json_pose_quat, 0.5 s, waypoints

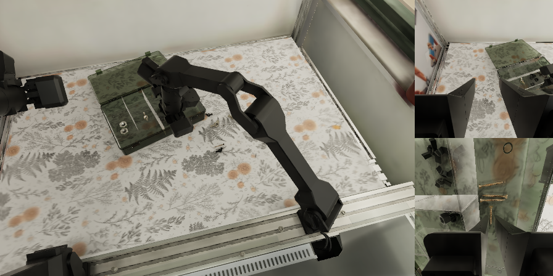R 405 8 25, 14 10 -99, -96 -24 -16, 8. L 352 300 282, 74 -1 -67, -2 -100 -1, 35. Camera -119 7 716, 52 -12 -84, -23 -97 0
{"right": {"position": [0.405, 0.008, 0.025], "rotation": [0.081, -0.788, 0.609, -0.026], "gripper": 0.008}, "left": {"position": [0.352, 0.300, 0.282], "rotation": [0.000, -0.913, 0.012, -0.407], "gripper": 0.035}}

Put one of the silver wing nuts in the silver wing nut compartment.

{"right": {"position": [0.404, -0.006, 0.077], "rotation": [0.080, -0.787, 0.611, -0.025]}, "left": {"rotation": [0.001, -0.914, 0.012, -0.406]}}
